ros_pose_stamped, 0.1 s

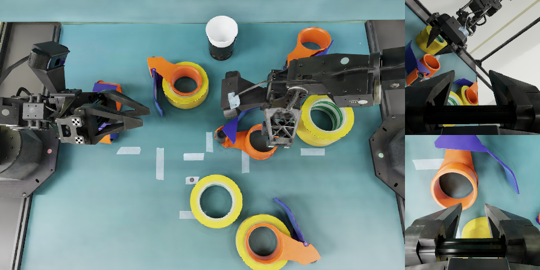R 68 -135 84, 0 0 -100, 100 -5 0, 32. L 27 127 235, -1 -100 -1, -63 0 77, 50. Camera -135 -4 679, 28 4 -96, 1 -100 -4
right_pose: {position: {x: 0.0676, y: -0.1351, z: 0.0836}, orientation: {x: -0.726, y: -0.687, z: -0.002, w: 0.002}}
right_gripper: {position: 0.0321}
left_pose: {position: {x: 0.0266, y: 0.1268, z: 0.2345}, orientation: {x: 0.668, y: -0.242, z: 0.234, w: 0.664}}
left_gripper: {position: 0.0498}

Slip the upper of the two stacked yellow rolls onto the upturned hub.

right_pose: {position: {x: 0.0573, y: -0.1746, z: 0.1176}, orientation: {x: -0.758, y: -0.653, z: -0.002, w: 0.003}}
right_gripper: {position: 0.0436}
left_pose: {position: {x: 0.0267, y: 0.1268, z: 0.2346}, orientation: {x: 0.668, y: -0.242, z: 0.234, w: 0.664}}
left_gripper: {position: 0.0496}
